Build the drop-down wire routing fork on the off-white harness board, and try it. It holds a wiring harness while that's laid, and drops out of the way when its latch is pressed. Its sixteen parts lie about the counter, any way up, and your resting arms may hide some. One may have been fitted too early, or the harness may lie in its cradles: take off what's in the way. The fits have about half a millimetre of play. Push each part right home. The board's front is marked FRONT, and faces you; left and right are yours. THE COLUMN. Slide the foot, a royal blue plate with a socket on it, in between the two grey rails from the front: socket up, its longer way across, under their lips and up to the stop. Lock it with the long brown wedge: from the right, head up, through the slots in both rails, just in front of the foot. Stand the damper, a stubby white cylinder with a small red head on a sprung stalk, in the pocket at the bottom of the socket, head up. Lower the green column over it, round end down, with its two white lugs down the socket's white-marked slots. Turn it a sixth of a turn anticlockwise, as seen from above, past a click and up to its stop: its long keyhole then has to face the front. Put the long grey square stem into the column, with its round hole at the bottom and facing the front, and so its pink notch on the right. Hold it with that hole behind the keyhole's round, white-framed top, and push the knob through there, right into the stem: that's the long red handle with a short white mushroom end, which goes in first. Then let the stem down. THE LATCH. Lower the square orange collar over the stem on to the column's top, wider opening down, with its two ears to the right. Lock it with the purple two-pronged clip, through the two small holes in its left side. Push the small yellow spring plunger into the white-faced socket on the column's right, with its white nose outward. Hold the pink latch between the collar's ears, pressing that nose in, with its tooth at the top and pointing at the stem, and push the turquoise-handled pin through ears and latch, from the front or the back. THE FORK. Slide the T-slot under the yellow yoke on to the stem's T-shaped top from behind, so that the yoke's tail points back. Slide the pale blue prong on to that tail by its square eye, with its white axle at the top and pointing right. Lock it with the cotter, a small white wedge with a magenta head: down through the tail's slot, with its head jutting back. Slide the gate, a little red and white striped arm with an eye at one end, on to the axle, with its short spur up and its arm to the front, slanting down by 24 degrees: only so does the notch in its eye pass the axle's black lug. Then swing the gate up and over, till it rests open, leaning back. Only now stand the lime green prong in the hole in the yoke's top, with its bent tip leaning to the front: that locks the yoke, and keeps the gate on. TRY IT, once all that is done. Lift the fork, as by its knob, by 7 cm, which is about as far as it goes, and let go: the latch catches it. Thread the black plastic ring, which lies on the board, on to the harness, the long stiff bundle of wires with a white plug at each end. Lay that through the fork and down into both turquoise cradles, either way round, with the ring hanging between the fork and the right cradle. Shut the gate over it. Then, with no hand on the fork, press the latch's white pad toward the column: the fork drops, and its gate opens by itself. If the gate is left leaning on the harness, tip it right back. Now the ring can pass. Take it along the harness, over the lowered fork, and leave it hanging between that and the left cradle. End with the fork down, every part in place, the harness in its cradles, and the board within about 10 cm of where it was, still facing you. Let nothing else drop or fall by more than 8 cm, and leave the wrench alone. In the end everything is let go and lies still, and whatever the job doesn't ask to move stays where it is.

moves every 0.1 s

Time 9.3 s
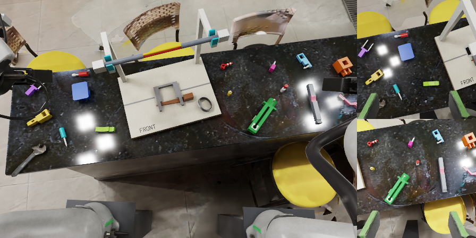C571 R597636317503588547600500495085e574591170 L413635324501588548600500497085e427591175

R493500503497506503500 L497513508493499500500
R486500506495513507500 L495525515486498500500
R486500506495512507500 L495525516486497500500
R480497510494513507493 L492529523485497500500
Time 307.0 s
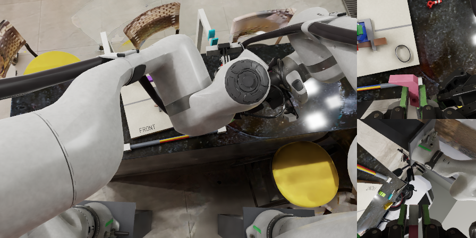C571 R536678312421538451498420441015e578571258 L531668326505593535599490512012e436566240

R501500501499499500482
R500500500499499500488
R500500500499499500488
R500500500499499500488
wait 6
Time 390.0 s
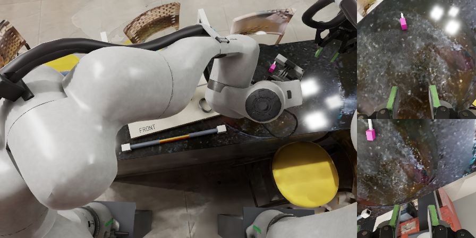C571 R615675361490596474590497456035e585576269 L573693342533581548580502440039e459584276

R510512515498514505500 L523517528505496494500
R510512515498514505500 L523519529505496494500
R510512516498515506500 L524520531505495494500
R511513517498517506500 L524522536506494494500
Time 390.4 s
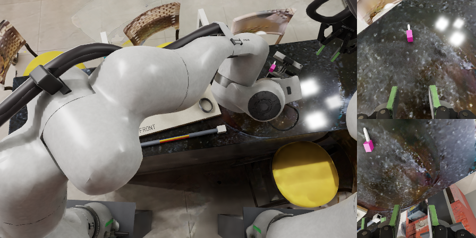C571 R618678364484595474583498444035e587579274 L577700351533577554584502446039e465591281

R510511515499514506500 L521518529505495495500
R511512515499514506500 L522520530505495496500
R510511515498515506500 L523521532505495496500
R511512516498517506500 L524523536505495496500e522539515
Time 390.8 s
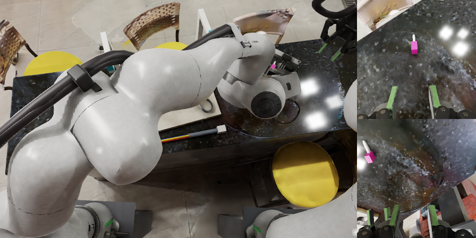C571 R621681367478594474574499433035e589583279 L581706360532574559587501452039e471600284

R509510514499514506500 L521519530505497497500e518534513
R510511514499514506500 L521522530503499497500
R510510514498515506500 L522523530
R510510514498515506500 L522523530
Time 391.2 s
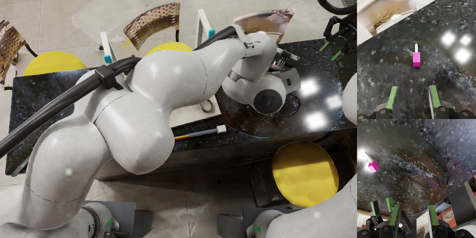C571 R624683369472593475565499424035e592587283 L585713368532572562589499455039e475610289

R509509513499514506500 L520522528
R507507511499510505500 L516515521
R508508512499513507500 L512508513
R509509514498516507500 L510501506
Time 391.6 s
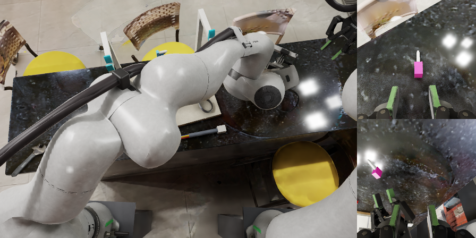C571 R626685371467591477555499417035e594590286 L588719374532571563589499455039e477618292

R511510514498517508500 L508497502
R512511513498515507500 L507495499
R510510513499513506500 L506496498
R509508512499511506500 L505498497
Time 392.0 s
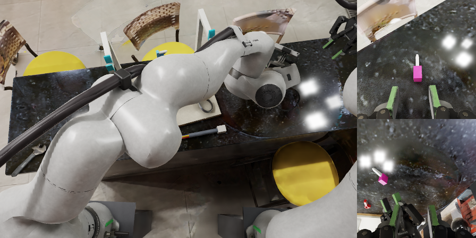C571 R628688373460589479544499410035e598594288 L589718375532571563589500454039e478619292

R507507512499510506500 L504499497
R507506512500510506500 L502500498
R508506511500509505500
R506505509500507505500
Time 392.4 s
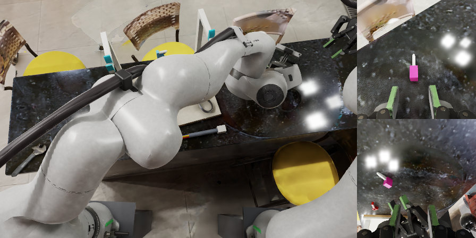C571 R630690375457588481537498407035e600597290 L590718374533571562588500453039e478619292

R505503507501505504500
R503502506501504504500
R502501505501503504500
R502500505501503504500
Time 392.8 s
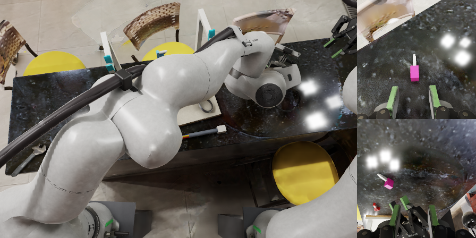C571 R630690376456588481536498407035e601598291 L589718375533571562588500453039e478619292

R502501505502503504500
R503501504502502503500
R502501502
hold
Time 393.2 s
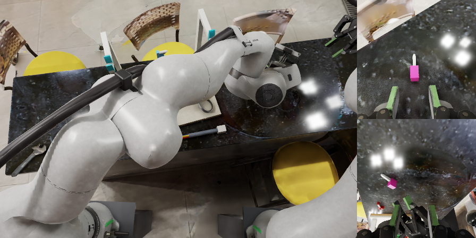C571 R631690377453587483533500406035e602599291 L589718375533571562588500453039e478619292

R498500502
R497500501
hold
hold
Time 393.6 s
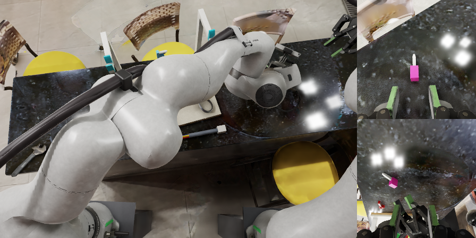C571 R630690377452586483533500406035e602599291 L589718375533571562588500453039e478619292

hold
hold
L504507506
L506513511
L508516513
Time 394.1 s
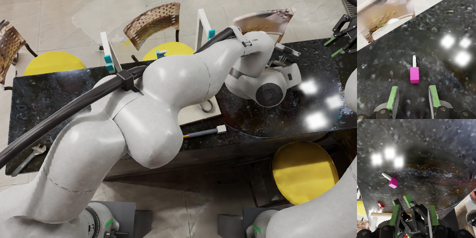C571 R631690377452586483533500406035e602599291 L590719376533571562588499453039e478621292

L508518513
L509516513
L509513511
L509510510
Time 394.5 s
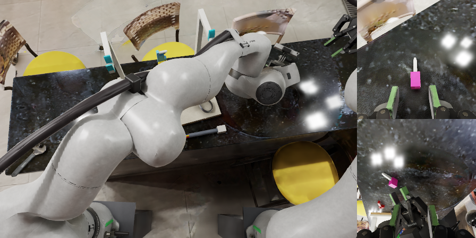C571 R631690377452586483534501406035e602599291 L591724379533571562588499453039e480627294

L508508509
L507508509
L506508508
L506508508
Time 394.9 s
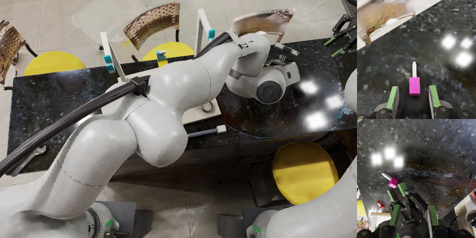C571 R631690377452586483534501406035e602599291 L593726381533571562588500453039e481632294

L505506505
L504504504
L503502502
L502501501
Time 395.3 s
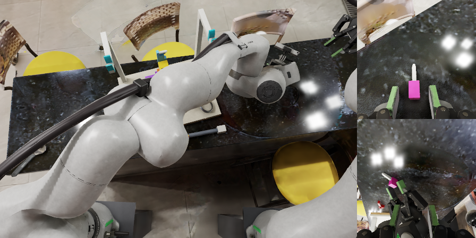C571 R631690377452586483534500406035e602599291 L594727382533571563588500453039e481634294

hold
hold
hold
L498501502500500501461
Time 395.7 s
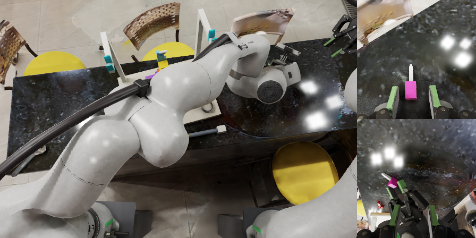C571 R631690377452586483534500406035e602599291 L595727382534571562588499452037e481635294

L497501502500500501461
L497501502500499501464
L498500501500499501473
L499500500500500501483
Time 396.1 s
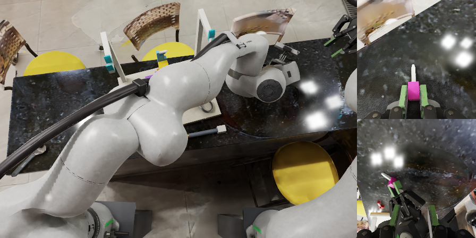C571 R631690377452586483534500406035e602599291 L594727382533571562588500453014e481635295

L500500499500500500486
L500500499500500500486
L500500500500500500486
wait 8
L495491494
L490482489
L481476480
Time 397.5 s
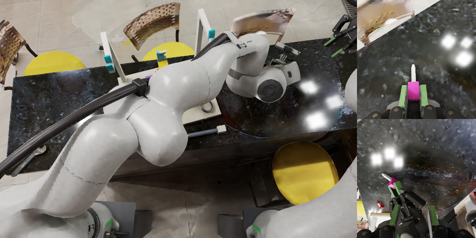C571 R631690377453586483534501406035e602599291 L594726382533571562588500452014e480633294

L472473471
L463472465499498500490
L456472461497496500490
L459477468496496500490
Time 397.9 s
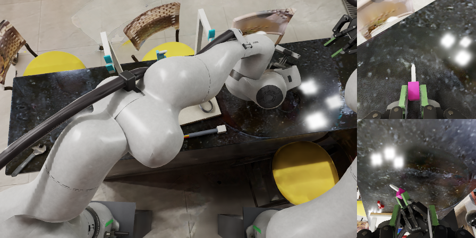C571 R631690377453586483534501406035e602599291 L590720374533572562589499454014e478621292

L456478467495496500490
L453478466495495500490
L451478463494494500490
L450475461494494499490
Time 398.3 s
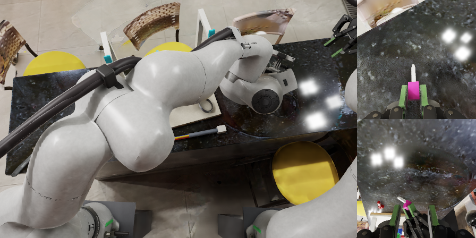C571 R631690377453587483534501406035e602599291 L582716366530574560590498457014e474608289

L450474459493494499490
L449473457493493499490
L458478465494495499490
R487504503 L458478465494495499490
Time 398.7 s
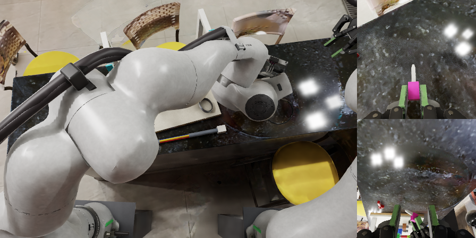C571 R630690377453587483534501406035e602599291 L573710357528577557592496461014e468597284

R473508506 L457479464493494498490
R460512509 L455478460493494498490
R465509507 L462480467494495498490
R463509507 L461478467494495498490
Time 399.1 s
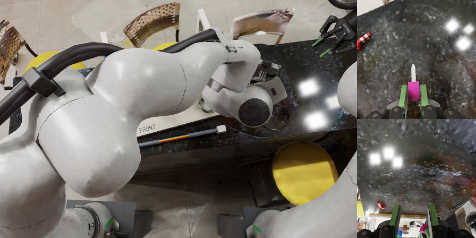C571 R621694379454587482536500407035e598598291 L565706348525580554594494465014e463588278

R463508507499503501500 L459476466494494497490
R459509508499504501500 L456475463493494497490
R466506507500504501500 L462478470494495498490
R464507508500504501500 L460475471494495498490
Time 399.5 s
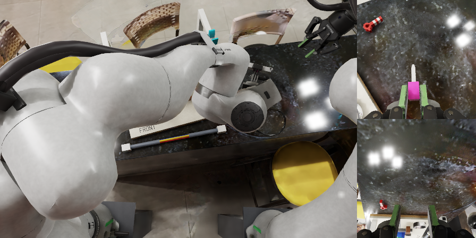C571 R611697381455587482537499407035e594597292 L557701340524583551595491471014e457581272

R462508508500504502500 L459473471493495498490
R457509510500504502500 L455471469493495498490
R465507508500504502500 L461475475495496498490
R464507509500504502500 L460472477494495498490
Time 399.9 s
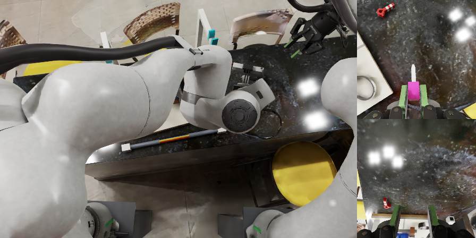C571 R600701383456588481537499407035e590596292 L549695334522586546597488477014e451574264

R462507509500505503500 L459469477493495497490
R458509511500505503500 L456466477492494497490
R466507509500504502500 L462471483495495497490
R465507509500504502500 L461467488494495497490
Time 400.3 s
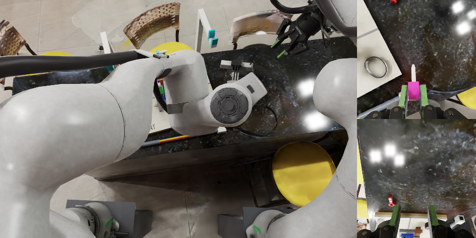C571 R589704385455587482537500407035e586596293 L541687328521590538597485483014e444569253

R462508510500504502500 L461464491493494497490
R458510512499505502500 L459460494491493497490
R467508510499505502500 L464467496494494499490
R466511511499504502500 L466465502493494499490
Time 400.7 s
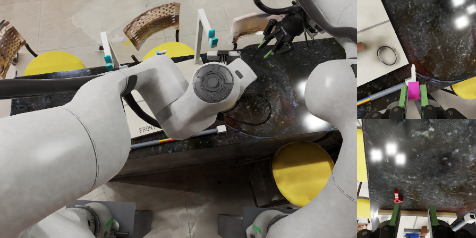C571 R578706387455588482537500407035e583596293 L533678327521593530598481491014e439566242

R464513512500504502500 L469464507491494499490
R459517514499504502500 L469460513489494498490
R468515512499504502500 L477467512492495498490
R469521510499504502500 L482466517492495498490
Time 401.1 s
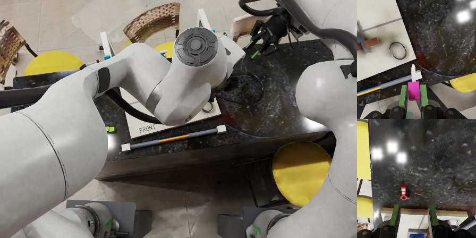C571 R567709388455588482537500407035e579597294 L526669330521595521598479498014e435566238

R471526509499505502500 L485467521490495498490
R468532508499505502500 L486464526488495498490
R474527507499504502500 L489471524491496498490
R483518506499504502500 L489473527489496498490
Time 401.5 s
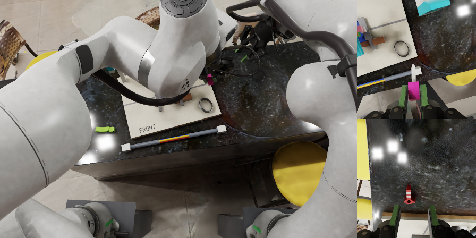C571 R559716388455588482537500407035e576600296 L522659336522597512597478503014e434566239

R492509507499504502500 L488475530487496499490
R498503507499505503500 L485472536485495499490
R499502507499505503500 L488478532489496499490
R499502507499505503500 L486479534487496499490
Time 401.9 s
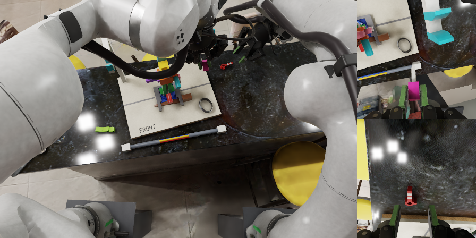C571 R558717388455588482537500407035e576600296 L517652343522597500597478510014e435566246

R499502507499505502500 L484480534484496499490
R500503506499504502500 L483480534484496499490
R500503505 L478482539481496499490
R500502505 L474485541479496500490
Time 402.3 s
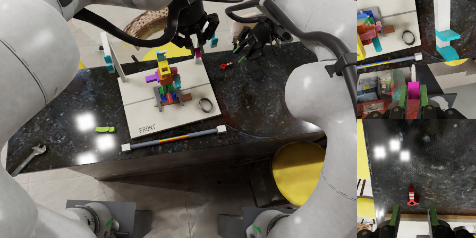C571 R558718389453587483533500406035e576601296 L512646349524596484596479516014e437569256

R500501505 L479489535483497500490
R499500504 L475496535482497501490
R499499502 L471500533480498502490
L477501527484498502490
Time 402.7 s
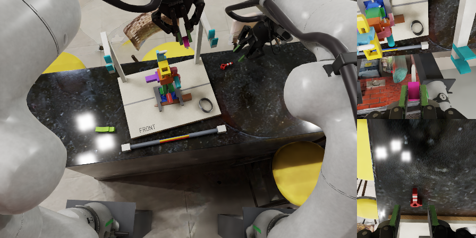C571 R558718390453587484533500405035e576602297 L504645356523591465596483521014e440575271

R499499498 L472506528483498502490
R499499498 L469510526481498502490
R499499497 L474508522485498502490
R499499497 L474510523485498503490
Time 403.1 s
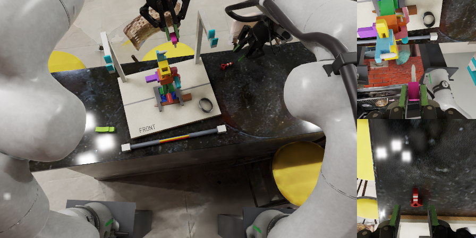C571 R558718390453587484533500406035e576602297 L495648361523583449596489525014e441584285

R499499498 L475511520485499503490
R499499498 L475513518483499504490
R500499498 L476516518483498505490
L481519515487497505490
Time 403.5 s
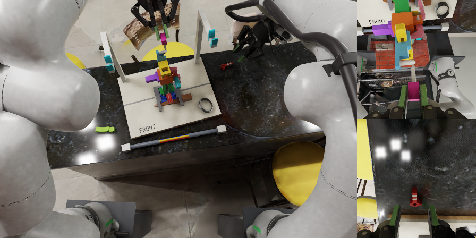C571 R558718390453586483533500406035e576602297 L488651363521573435597494524014e440595296

L487520512492497504490
L489522510496497505490
L489525508498497506490
L490527505499497507490
